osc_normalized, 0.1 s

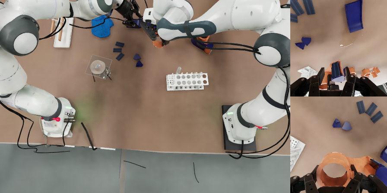R 407 -50 164, -2 0 -100, 81 59 -1, 78. L 489 71 209, -3 -55 -84, 95 -28 15, 55. Camera -185 8 1154, 25 1 -97, 3 -100 -1

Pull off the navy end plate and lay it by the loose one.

[-0.012, 0.018, -0.006, 0.000, 0.000, 0.000, 0.13, -0.023, -0.006, 0.008, -0.030, -0.007, -0.007, -0.24]
